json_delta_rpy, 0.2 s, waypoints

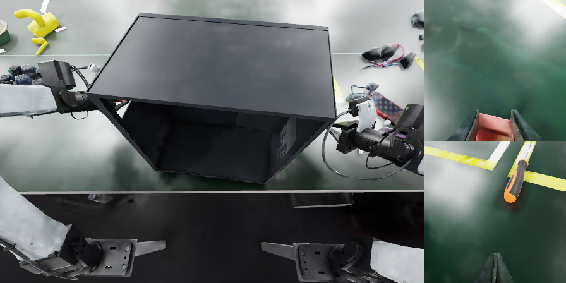R 351 -339 75, 71 40 -59, 43 -90 -9, 0. L 471 324 45, 61 -46 -64, -58 -82 3, 25. Camera 54 6 554, 45 1 -89, 2 -100 0

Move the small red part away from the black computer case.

{"right": {"position": {"x": -12.7, "y": 1.9, "z": 9.1}, "rotation": {"roll": 0.0, "pitch": -3.8, "yaw": 2.4}}, "left": {"position": {"x": -24.6, "y": 6.3, "z": 10.8}, "rotation": {"roll": -0.3, "pitch": -1.9, "yaw": -2.3}, "grip": 0.20}}
